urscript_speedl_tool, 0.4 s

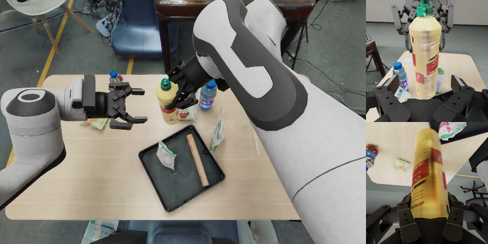R -47 515 295, -68 71 -18, 24 -1 -97, 51. L -122 546 283, 94 31 15, 16 0 -99, 85. Camera 895, -1 92 39, 100 1 0

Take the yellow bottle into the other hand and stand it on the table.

speedl(in_tool([-0.001, 0.000, -0.001, 0.00, 0.00, 0.00]), a=5) # right
rq_move(223) # right
speedl(in_tool([-0.001, 0.003, 0.007, 0.00, 0.00, 0.00]), a=5) # left
rq_move(1) # left
